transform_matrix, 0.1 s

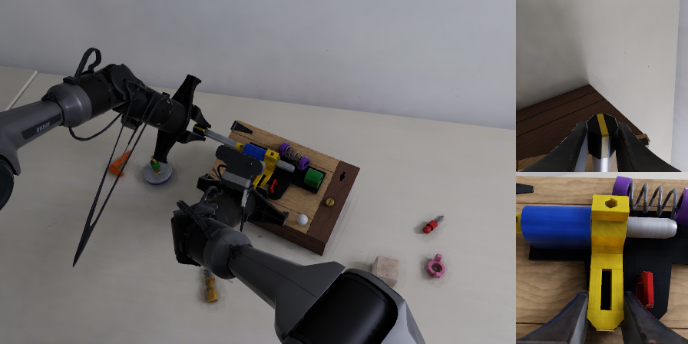R 412 19 97, 79 -23 -57, -28 -96 -1, 22. L 506 152 125, 44 -42 -79, 79 -24 57, 20. Camera 9 -63 697, 59 12 -80, 20 -98 0
right matrix: 0.548 -0.284 0.786 0.412 -0.168 -0.959 -0.230 0.019 0.819 -0.006 -0.574 0.097; gripper: 0.022
left matrix: 0.430 0.787 0.443 0.506 0.876 -0.245 -0.416 0.152 -0.219 0.566 -0.795 0.125; gripper: 0.020

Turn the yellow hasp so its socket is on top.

right matrix: 0.545 -0.283 0.789 0.411 -0.165 -0.959 -0.230 0.019 0.822 -0.005 -0.569 0.099; gripper: 0.019
left matrix: 0.424 0.787 0.448 0.505 0.881 -0.245 -0.404 0.149 -0.208 0.567 -0.797 0.124; gripper: 0.000
